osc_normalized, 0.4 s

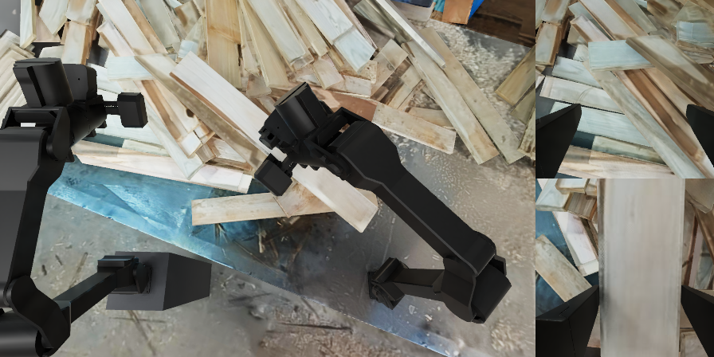R 266 -44 239, 39 36 -85, 79 -60 11, 62. L 353 311 265, 74 1 -67, 0 -100 -1, 86. Camera 10 -15 818, 31 0 -95, 2 -100 1

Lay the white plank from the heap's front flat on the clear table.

[0.072, -0.471, 0.352, 0.101, 0.024, 0.017, -0.12, 0.000, 0.000, 0.000, 0.000, 0.000, 0.000, -1.00]
